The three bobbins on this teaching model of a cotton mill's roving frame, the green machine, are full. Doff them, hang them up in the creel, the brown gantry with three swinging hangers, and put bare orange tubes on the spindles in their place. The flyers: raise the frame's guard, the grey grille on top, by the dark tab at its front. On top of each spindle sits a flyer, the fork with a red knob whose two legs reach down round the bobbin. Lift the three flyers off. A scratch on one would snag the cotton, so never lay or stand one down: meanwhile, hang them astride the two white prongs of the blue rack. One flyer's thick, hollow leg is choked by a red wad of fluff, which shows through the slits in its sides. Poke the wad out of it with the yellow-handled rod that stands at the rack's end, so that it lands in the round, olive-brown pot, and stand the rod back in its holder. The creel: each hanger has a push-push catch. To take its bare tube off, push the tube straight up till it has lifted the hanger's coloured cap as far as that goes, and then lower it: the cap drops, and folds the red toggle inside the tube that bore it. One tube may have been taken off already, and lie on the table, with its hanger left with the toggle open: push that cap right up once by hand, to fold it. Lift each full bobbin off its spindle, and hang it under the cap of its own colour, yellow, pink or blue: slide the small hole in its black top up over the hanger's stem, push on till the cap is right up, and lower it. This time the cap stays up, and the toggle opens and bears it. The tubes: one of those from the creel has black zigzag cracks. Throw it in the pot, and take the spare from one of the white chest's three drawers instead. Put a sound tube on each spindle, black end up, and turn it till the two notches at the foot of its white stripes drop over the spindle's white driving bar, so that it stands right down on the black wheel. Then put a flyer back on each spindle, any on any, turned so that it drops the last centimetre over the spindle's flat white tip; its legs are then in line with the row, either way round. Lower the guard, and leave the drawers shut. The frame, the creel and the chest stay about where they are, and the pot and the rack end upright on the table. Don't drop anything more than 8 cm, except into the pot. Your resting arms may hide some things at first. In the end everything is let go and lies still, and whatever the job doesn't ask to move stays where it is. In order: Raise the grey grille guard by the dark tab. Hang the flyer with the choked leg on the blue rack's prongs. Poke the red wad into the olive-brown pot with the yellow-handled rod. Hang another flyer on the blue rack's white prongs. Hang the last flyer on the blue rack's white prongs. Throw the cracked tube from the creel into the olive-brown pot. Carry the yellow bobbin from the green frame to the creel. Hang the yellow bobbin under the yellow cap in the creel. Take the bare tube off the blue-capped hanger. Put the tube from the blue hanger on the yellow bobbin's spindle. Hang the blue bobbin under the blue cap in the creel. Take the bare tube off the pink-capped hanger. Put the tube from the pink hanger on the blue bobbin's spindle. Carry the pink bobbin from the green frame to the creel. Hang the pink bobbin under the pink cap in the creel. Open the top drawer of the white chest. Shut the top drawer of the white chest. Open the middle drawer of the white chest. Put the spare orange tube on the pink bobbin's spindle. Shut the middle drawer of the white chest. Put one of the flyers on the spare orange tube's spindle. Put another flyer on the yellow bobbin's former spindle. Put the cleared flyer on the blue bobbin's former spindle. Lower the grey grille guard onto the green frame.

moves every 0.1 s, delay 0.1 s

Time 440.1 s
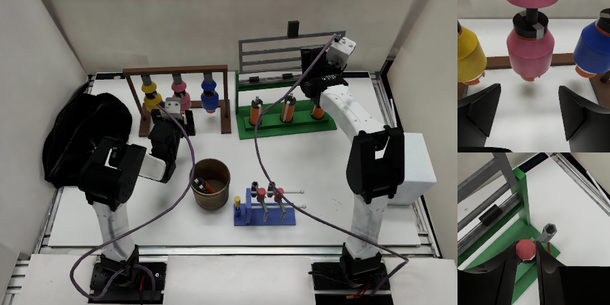C559 R578690429555542572579499439020 L456713416506508600600499494073

R500516502
R500515501
R500516500
R500517500
R500516500
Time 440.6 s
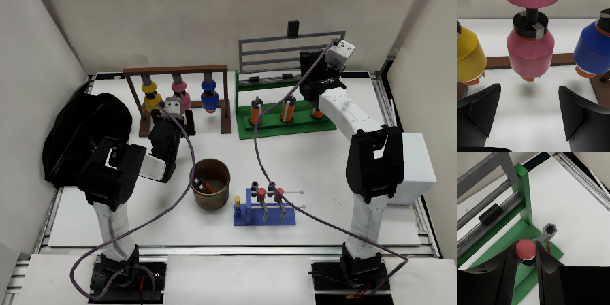C559 R578693429555541572579500439020 L456713416506508600600499494073

R500514500
R500512499
R500510499
R500508499
R500508498
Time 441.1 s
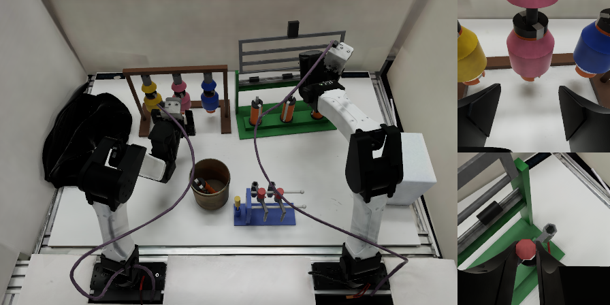C559 R578694430555541572579500439020 L456713416506508600600499494073

R500508498
R500508499
R500506499
R500505499
R500503498
R500503498
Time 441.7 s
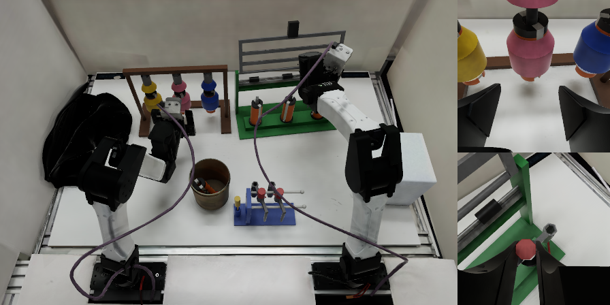C559 R577695430556541572579500439020 L456713416506508600600499494073

R500503498
R501503498
R500503498
R500503498
R500503499
R500503499
R500503499
R500502499
R500503499
R500502499
R500502499
R500502499
R500502499
R501502499
R501502499498500499527
R500502499498500500527
R500502499498500500525
R499495503
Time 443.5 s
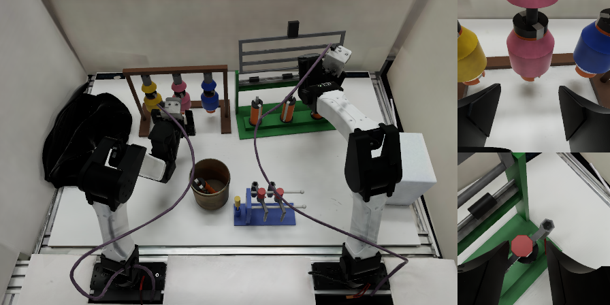C559 R578699428556545570579495439045 L456713416506508600600499494073

R499487505505500501500
R499486506506500501500
R499486506506500501500
R499486506506500501500
R499487506506500501500
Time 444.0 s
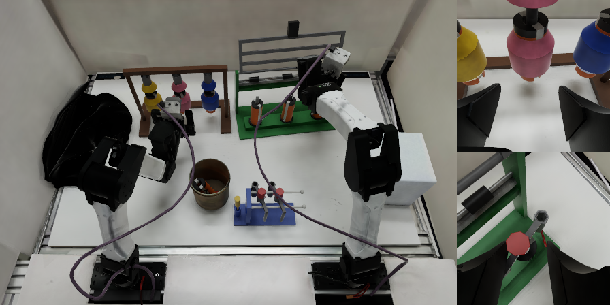C559 R578699428556545570579495439045 L456713416506508600600499494073

R500488504505501501500
R500490502503500501500
R501492501
R501493500
R501493500
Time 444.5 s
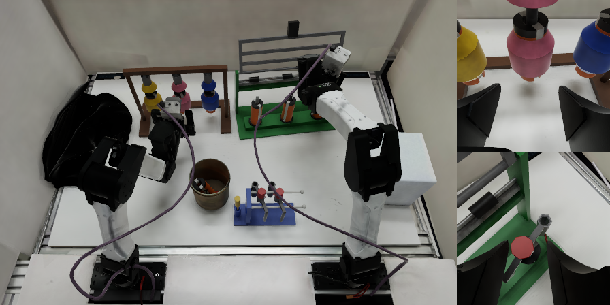C559 R577698429556543571579497439045 L456713416506508600600499494073

R500493500
R500493500
R501494500
R501496499
R501498499
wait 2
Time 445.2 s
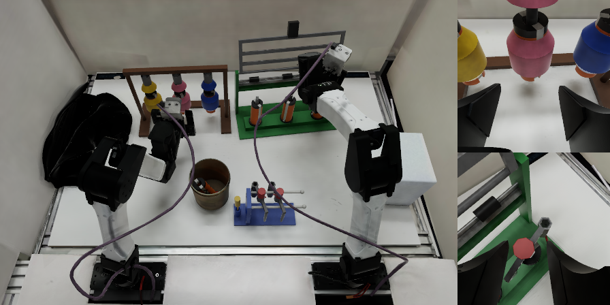C559 R577696429555542572580499439045 L456713416506508600600499494073

R501502500
R501502500
R501502499
R501502499
R501503499
R501503499
R501503499
R501502499
R500502499
R500503499
R500502499
R498497496501502500500
R495493492502503500500
R486486483501500500500
R477478474501498500500
R479480477
R480487470500492499500
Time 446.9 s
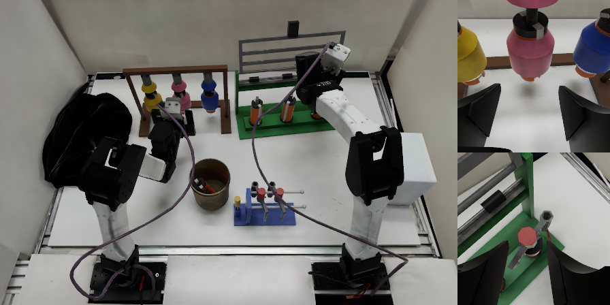C559 R572690425552542574582501442045 L456713416506508600600499494073

R484499465498487499500
R488508467496487498500
R482503468499482500500
R477497470503478502500
R480502474502480501500
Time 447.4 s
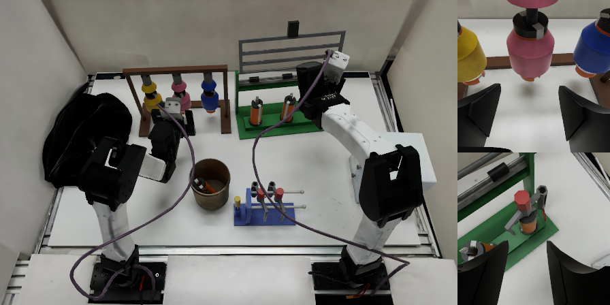C559 R569690411541545580589500455045 L456713416506508600600499494073

R478499473503478501500
R476496474505476502500
R478503476503478501500
R477501472503477501500
R476497472504475501500
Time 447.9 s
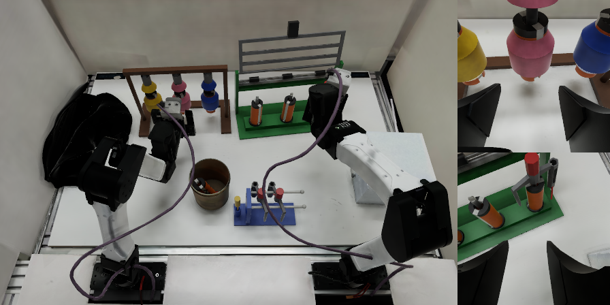C559 R565687398520543588597503476045 L456713416506508600600499494073

R478502475503478501500
R478501471502476500500
R476499469503475501500
R479504473501478500500
R480503469502477500500
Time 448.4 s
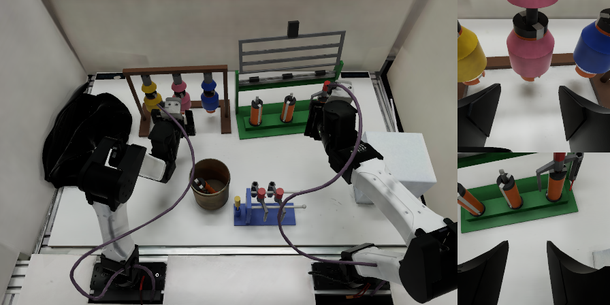C559 R560685385496539592600507501045 L456713416506508600600499494073

R480503466501476499500
R483510470499479498500
R484509465499477497500
R483509464499476497500
R486514468497479497500
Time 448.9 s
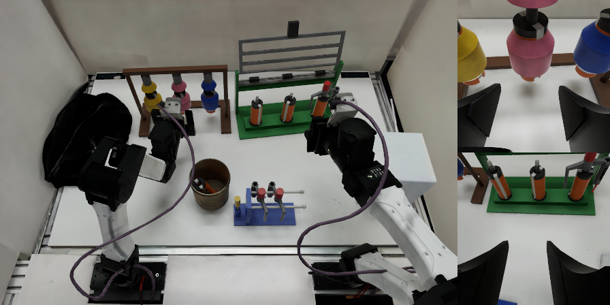C559 R555680373474533591597507525045 L456713416506508600600499494073

R485513465497477497500
R483513463498475497500
R485517468497479497500
R483516464498477497500
R482514462498474497500
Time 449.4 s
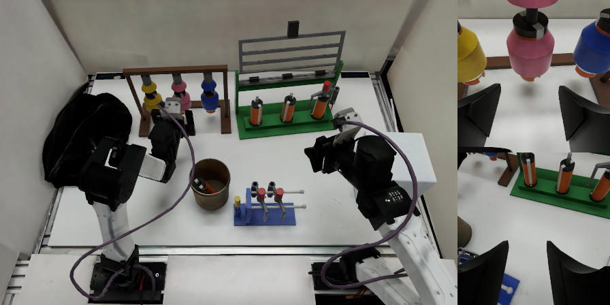C559 R551678359454530584588505547045 L456713416506508600600499494073

R485517471497479497500
R484517468498477497500
R482519465498475497500
R480523462498472497500
R479525461499471497500
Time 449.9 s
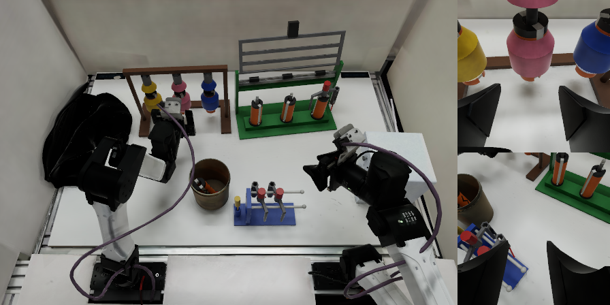C559 R548677346436527572575500567045 L456713416506508600600499494073

R476529465499471498500
R476531470499473498500
R481527479498479498500
R483525485498483499500
R485522490499486499500
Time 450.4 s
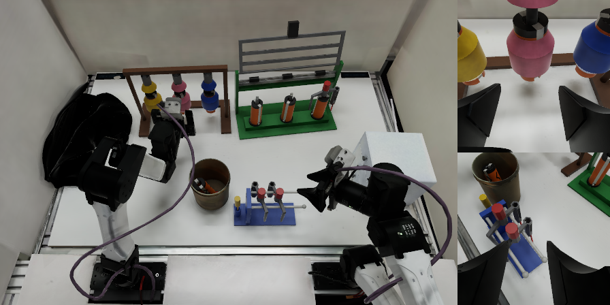C559 R543683337421527555556498583045 L456713416506508600600499494073

R485523492499487499500
R486519494500488500500
R488514497501490500500
R490511499501492500500
R490511499501493500500
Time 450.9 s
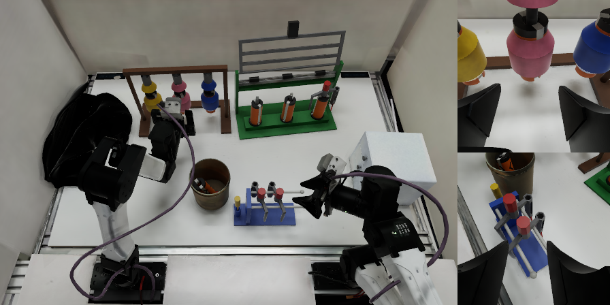C559 R540689334417529547549498587045 L456713416506508600600499494073

R490512500500493500500
R490515501499494500500
R492513501499495500500
R493511501499495500500
R494509502499496500500
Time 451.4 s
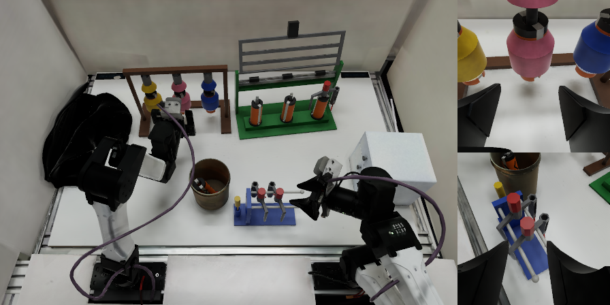C559 R538691334415528545546497589045 L456713416506508600600499494073

R495509502499496500500
R495509501499496500500
R495510501498496500500
R496508501498497500500
R497504500
